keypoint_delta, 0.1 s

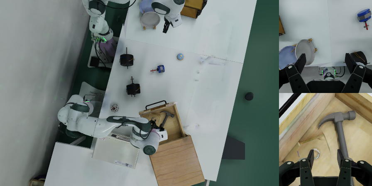R 137 1253 -161, 24 91 33, 82 -1 -57, 49. L 195 1188 557, -4 100 3, -30 1 -95, 87. Camera 1554, 0 100 5, 100 0 0

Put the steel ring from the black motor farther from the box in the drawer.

R542526459497482526499485547 L500500500499500496501500504
